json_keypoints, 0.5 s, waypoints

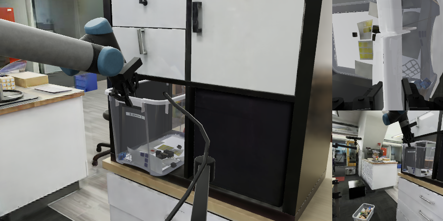R 723 31 275, 47 -1 -88, -88 2 -47, 16. Camera -113 -741 570, 77 57 -28, 59 -80 0
{"arm": {"points": [666.8, 31.4, 381.3, 738.9, 30.2, 283.6, 706.7, 31.0, 266.6]}}

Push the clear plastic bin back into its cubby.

{"arm": {"points": [682.7, 32.0, 384.9, 748.1, 30.7, 283.8, 730.4, 31.1, 274.4]}}
